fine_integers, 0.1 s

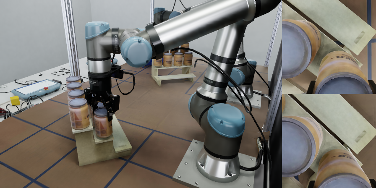R 578 -375 190, 0 0 -100, 7 100 0, 64. L 400 507 190, 0 0 -100, -100 6 0, 64. Camera -47 1052 593, 43 -80 -41, -88 -47 0
57771,-37546,18956,1049,31353,-55,6437,40009,50660,18996,-21537,22816,-47,6368

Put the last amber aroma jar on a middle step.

57680,-37460,18156,1031,31377,-47,2985,39911,50643,18295,-21511,22839,-45,2946
